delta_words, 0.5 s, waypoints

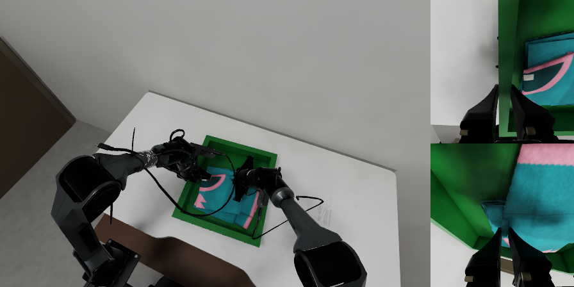R 78 737 309, -30 89 35, -34 24 -91, 12. L -92 730 306, 0 100 1, 95 0 -31, 22. Camera 788, 0 84 53, 100 0 0

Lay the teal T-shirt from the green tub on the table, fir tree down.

R right 32 up 189 away 3 tipaway 18 ccw 9 tipright 11 close 12 L right 0 tipaway 0 close 22
